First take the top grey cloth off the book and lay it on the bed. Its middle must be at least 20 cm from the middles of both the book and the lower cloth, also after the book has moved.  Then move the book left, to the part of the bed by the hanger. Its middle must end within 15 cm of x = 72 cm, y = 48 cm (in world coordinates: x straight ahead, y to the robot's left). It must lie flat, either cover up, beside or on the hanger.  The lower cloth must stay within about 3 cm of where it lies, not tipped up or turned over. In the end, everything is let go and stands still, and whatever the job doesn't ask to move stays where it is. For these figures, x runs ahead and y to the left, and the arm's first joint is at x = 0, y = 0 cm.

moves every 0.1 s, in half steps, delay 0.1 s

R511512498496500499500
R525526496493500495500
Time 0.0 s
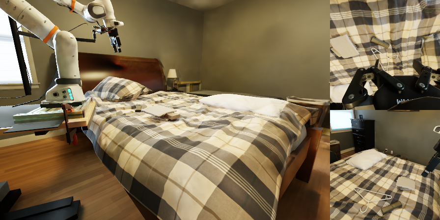C513 R412460553512596524441488580088e316389455

R546546491488500493494
R564562487483500489494
R555552488484500492495
R562554489482498491495
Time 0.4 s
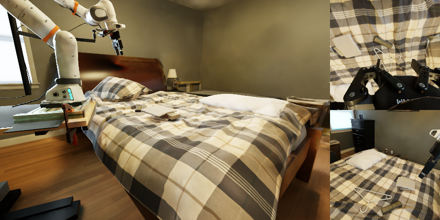C513 R416465552514597519441493581082e318387458

R566556488483498489495
R575562487480496486500
R557548489484496490500
R557554489482498491495
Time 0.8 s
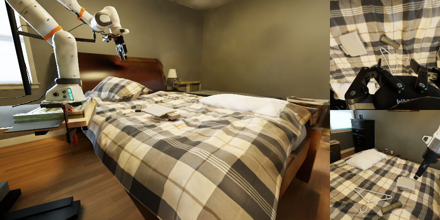C513 R425474550519598511441502581077e324382466

R560556488483498489495
R569564485479498488495
R557552489483500489500
R557558489482500491500
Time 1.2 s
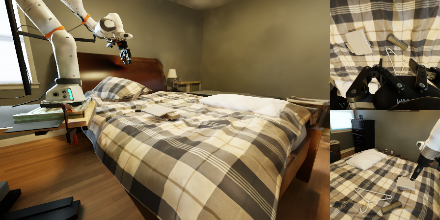C513 R431481548523597504440511579072e329379473

R560562488479500488500
R565568486477500487500
R554554492483500489500
R551558493483500489500
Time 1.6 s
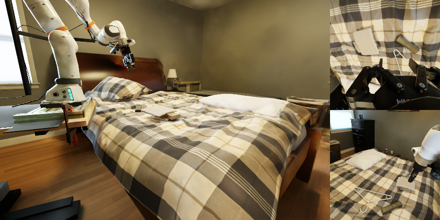C513 R439492545529595493441524577071e338376483

R553560490479500488500
R556570487476500485500
R547558494483502489500
R547562494484502490500
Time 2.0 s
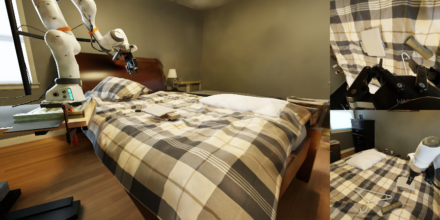C513 R446502541536591481442538572071e348375491

R550566493481502489500
R554574488478500485500
R543564492482502491500
R545566493482504491500
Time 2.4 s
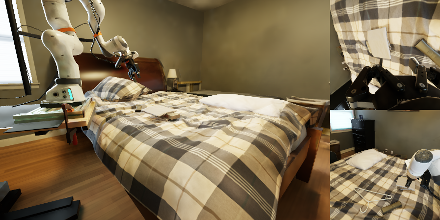C513 R451511537542586471444550566071e364375495

R551568489481504489500
R554576486476502485500
R545568493483502489500
R543574494481502489500
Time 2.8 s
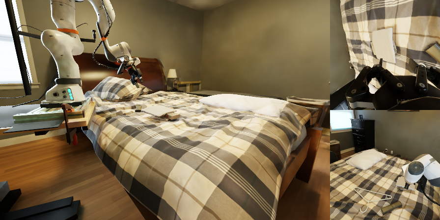C513 R456521534547579462448560560071e383379494

R548576490478502485500
R550578486474502484500
R541564492481502489500
R539560493483502489500
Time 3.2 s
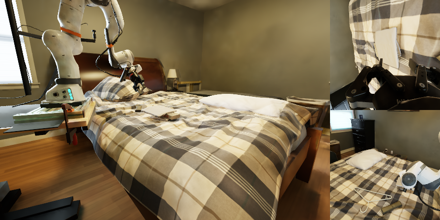C513 R461531531552572453451570553071e400387496

R539548493485500488500
R538540490485500488500
R532536493487500489500
R527526495489500490500
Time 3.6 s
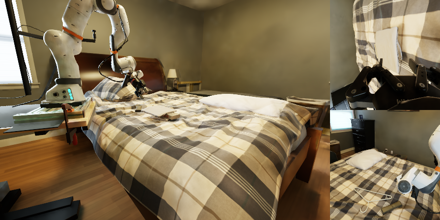C513 R465539529554566448453575547071e410396499

R525520496491500490500
R524514498491500490500
R524512498491500490500
R522512498493500491500
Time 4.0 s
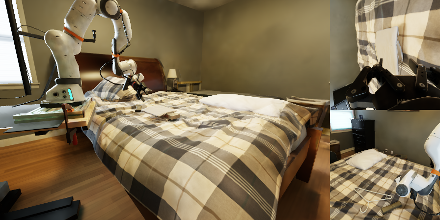C513 R466543528555563445455577544071e414400501

R522512498493500491500
R521512495493500491500
R518506496495500492500
R515502499496500492500
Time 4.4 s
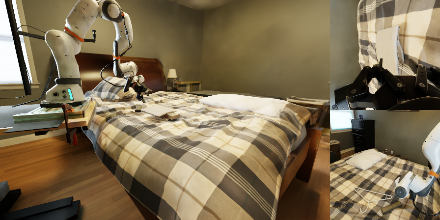C513 R468545527556560443456580542071e416403503

R515498501498500493500
R515494501498498493500
R515492501498498493500
R513494500498498493500
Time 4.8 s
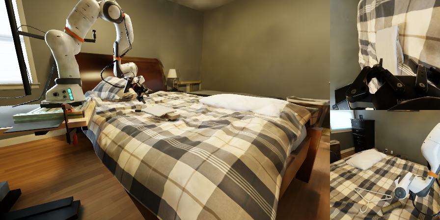C513 R468546527556560443457580541071e417404504

R509494499
R506496500
hold
hold
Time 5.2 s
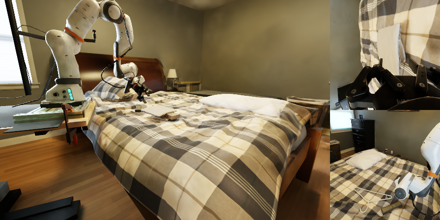C513 R470545527558558443458581541071e416404504

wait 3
R505510493
R510522489
R520538480
R526552475
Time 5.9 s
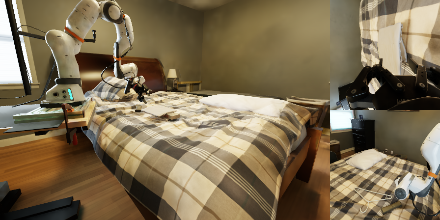C513 R471546526559557443459582540071e417405504

R521546482
R521544482
R522538487
R519530490
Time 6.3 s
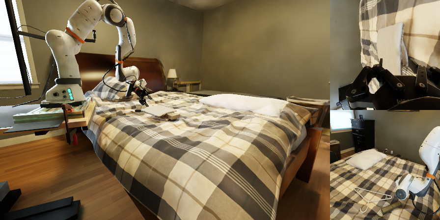C513 R475552522559556442460583539071e420409504

R517526489
R515522488
R514520490505500504500
R512520490505500504500
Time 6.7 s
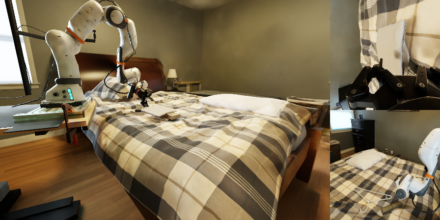C513 R478554519560555442460583538071e422411504

R508518495504502506500
R507518494504502506500
R507518494504500506500
R507518492504500506500
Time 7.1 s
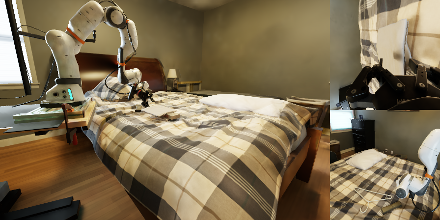C513 R480555518559555441461583538071e423412504

R507516494504500506460
R503514497504500506460
R500512500504500506460
R497512501504500506460
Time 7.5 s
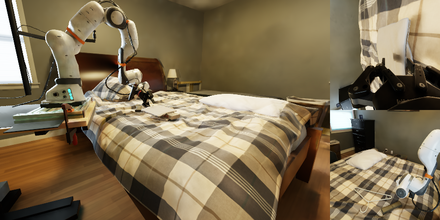C513 R481556517560555441461584538055e423413503

R497510501504500506460
R497510501504500506460
R500508500504500506467
R501504498503500503476
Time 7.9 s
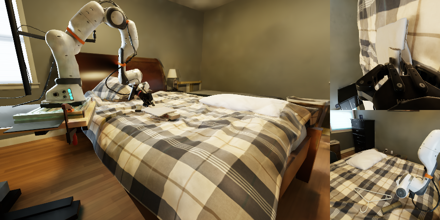C513 R481557517559556442460583539020e423413503

R500502500501500503485
R497502501501498503486
R497500501501498503486
R497500501501500503486
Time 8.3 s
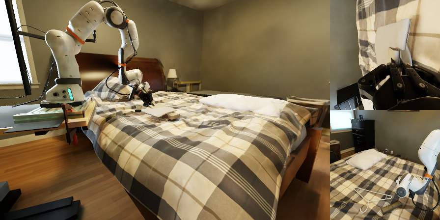C513 R481557517558557442459582540014e424413502

hold
hold
hold
hold
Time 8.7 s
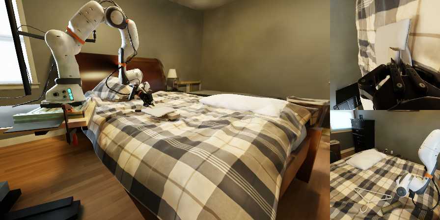C513 R481557517558558442459582540014e424413502

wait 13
R501482498
R504466495
R513432488
R521400478
R530370471
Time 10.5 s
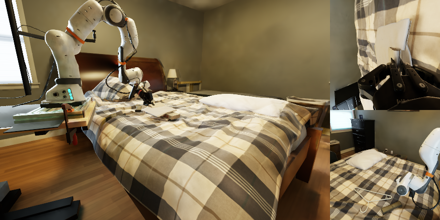C513 R481555517557560444457580542014e422410501

R532352465495500496490
R531348462495500496490
R526352463493500495490
R519374465493500495490
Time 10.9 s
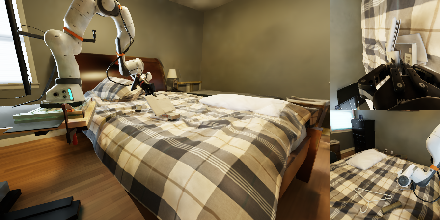C513 R486538515557560444457580542014e413398497

R516394469493500495490
R507428475494500498490
R503454480
R502472482494502498490
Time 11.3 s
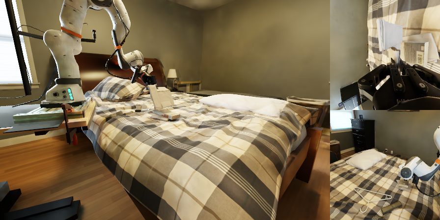C513 R488525513558559445458580542014e405390495

R504480484494502498490
R505484487494504498490
R507484488494502498490
R505484491
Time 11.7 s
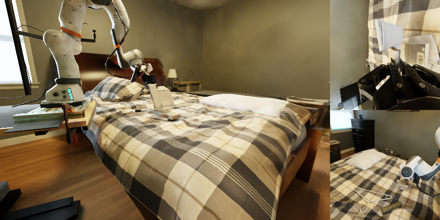C513 R488524512558559444457580541014e403389494

R506488496
R503492499
hold
hold
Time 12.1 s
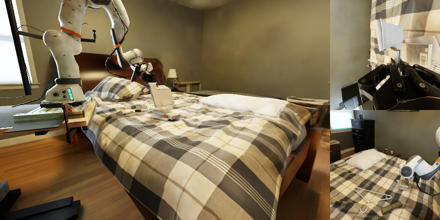C513 R488522511558558443458582540014e403389494

hold
hold
R506502483500504500490
R513502464500508500490
R523504438502514501490
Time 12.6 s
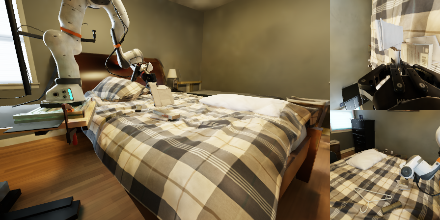C513 R488522510558557442459582540014e403389494

R532504418502518501490
R533504423502516501490
R535506423502516501490
R536510426504516501490
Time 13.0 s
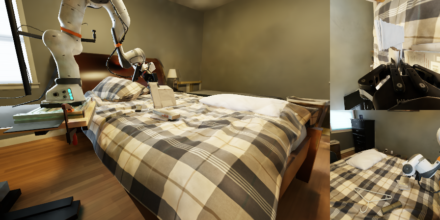C513 R492521498553556436463583542014e404389491

R537512422506516502490
R530516447506510502490
R531518443506512502490
R533520440506512502490
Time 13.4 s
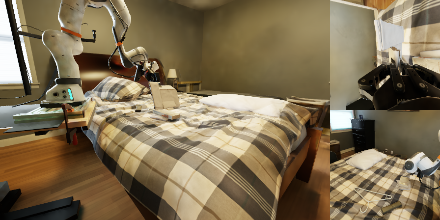C513 R495520486548556432467583545014e404389488

R540522427506516502490
R533524446506512502490
R537526441506512502490
R538526437506514502490
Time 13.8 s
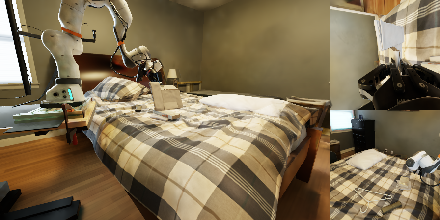C513 R499520476543555429471583547014e406390485

R540526425506516502490
R535526445506512502490
R537528441506512502490
R539528435506512502490
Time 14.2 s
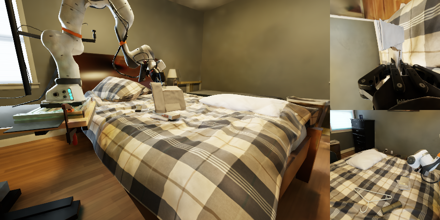C513 R502520466538555426474583549014e408391483

R543528424506514502490
R546536417506512502490
R547546413506512502490
R546552417506510502490
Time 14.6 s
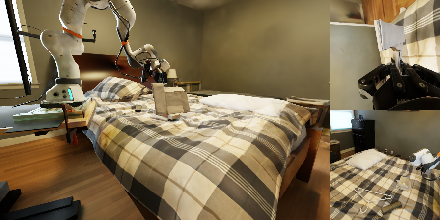C513 R506521453531556423478583551014e411394480

R544566422506506502490
R544574427
R543576435
R541590447
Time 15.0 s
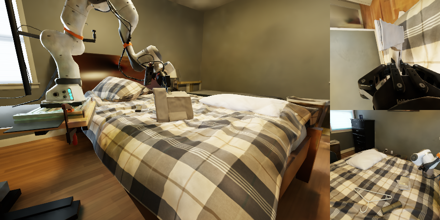C513 R509526441526557422480582554014e416399476

R536602460
R531588475
R519594501
R512596519
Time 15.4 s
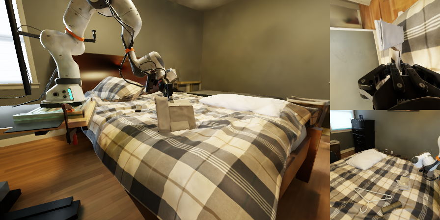C513 R511537435525558423479581554014e421405473

R510584525500498494490
R505586538500498494490
R501594543501496496490
R498598540
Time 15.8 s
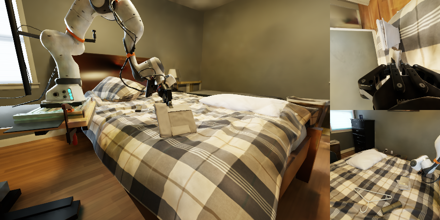C513 R510544439526558423479582554014e425410475

R497590531
R501572522
R505554517498498495490
R506544513496498494490
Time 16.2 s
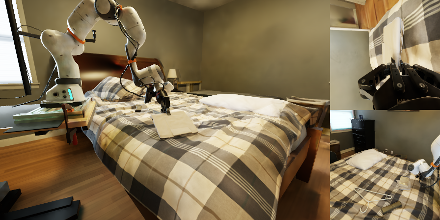C513 R508555445525560424478580556014e429416477

R507536511496498492490
R508530507496498492490
R508530507498496495490
R509530505498496495490
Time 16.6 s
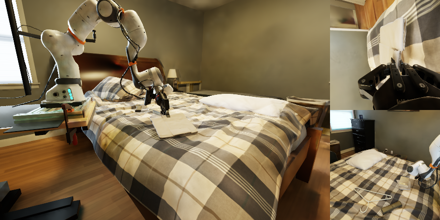C513 R507558447525559424479580556014e430419478

R508530507498496495490
R505532508496496494490
R508530507496496494490
R509526503496498494490
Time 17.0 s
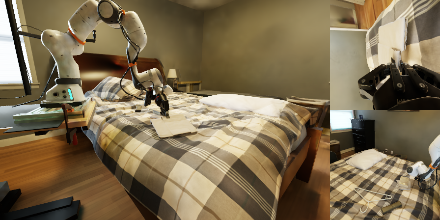C513 R506560448525559424478580555014e431420478

R510522502498498495490
R511518500498498495490
R510516497498498495490
R507518498498498495490
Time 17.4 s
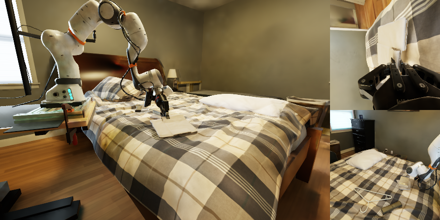C513 R507561449525559423479581555014e431421479

R507516498498498495490
R505512498
R505506498
R503500497
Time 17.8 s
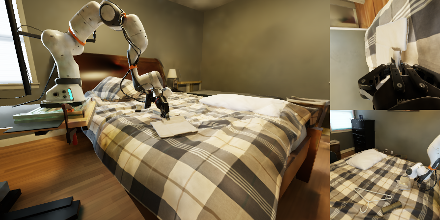C513 R507563449527558423480581555014e432422479

R503496499
R500496500
hold
hold
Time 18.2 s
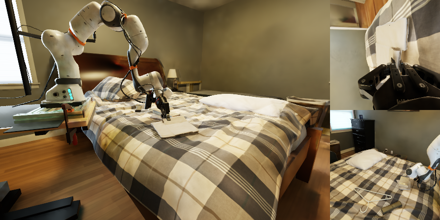C513 R508563448527558423480582554014e432423480

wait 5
R497498501500498500514
R497498503500498500512
R495498507500500500536
R493498508500500500530
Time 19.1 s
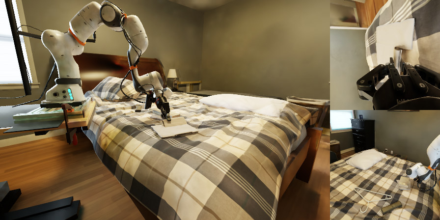C513 R508563449528557423480582554024e432423480

R487494517500500500523
R485488524500500500515
R476472542504500501508
R470458559507500505500
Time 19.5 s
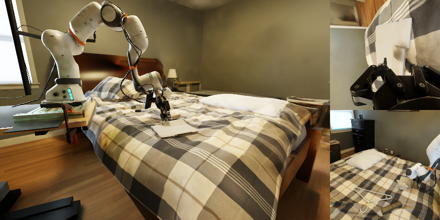C513 R508563451529557423480582554051e432423481

R459442577516494510500
R453428587522490515500
R448430589529484519500
R445432584535482521500
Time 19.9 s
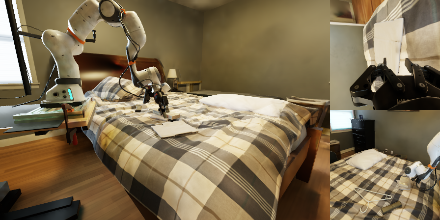C513 R505556463531563428475578558053e428415483

R451446565531486520500
R453456553529486519500
R457466546525488518500
R463474544524488515500
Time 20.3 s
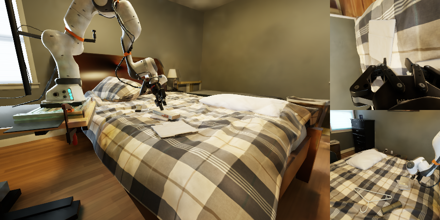C513 R500548474532574440465568565053e420404482

R468478540522490515500
R475480533519492513500
R481482529515494512500
R484484526514494509500
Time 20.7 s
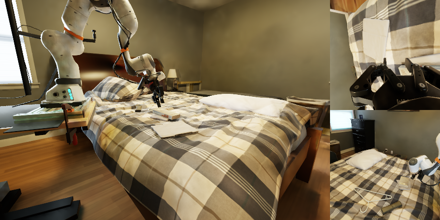C513 R496546479531580448458560568053e416399480

R485486524514496509500
R486486520514496507500
R489486519512496507500
R489486517512496507500
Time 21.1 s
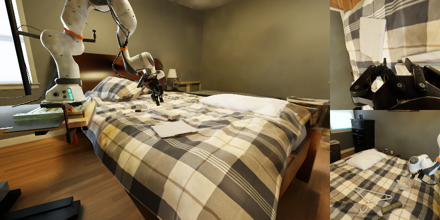C513 R495544482530583452456556570053e415397480

R491488514511496506500
R494490511509498505500
R495492507507498505500
R498494506507500505500
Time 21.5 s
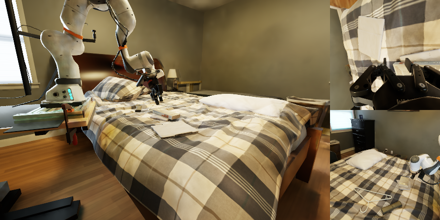C513 R494543483530584454454554570053e413396479

R498494506505500504500
R498494506505500504500
R499494504
R499496502
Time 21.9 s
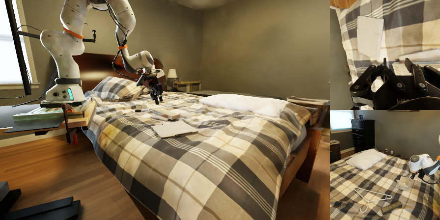C513 R494543484529585455453553571053e413396479

hold
hold
hold
hold
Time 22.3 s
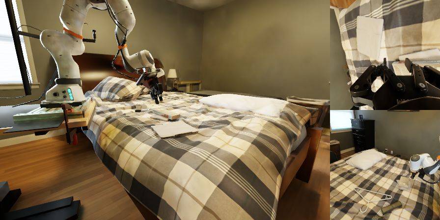C513 R494543484528586456453552571053e413396478

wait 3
R502524501
R503548499
R504578500
R509602499
R516600502
R525592507
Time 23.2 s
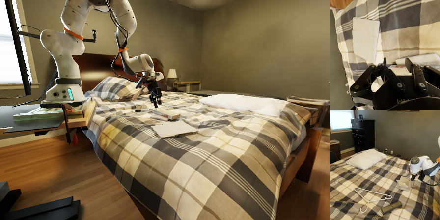C513 R491550483526586456452551571053e416399478

R531582514
R540560523
R544542531
R548528539500498494500
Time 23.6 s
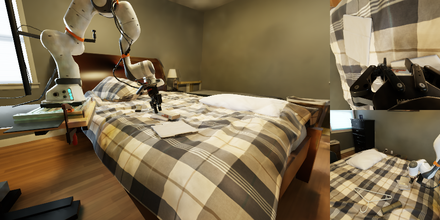C513 R492559485526587457452550572053e422406479

R546520543
R545518546
R542518548
R537516544
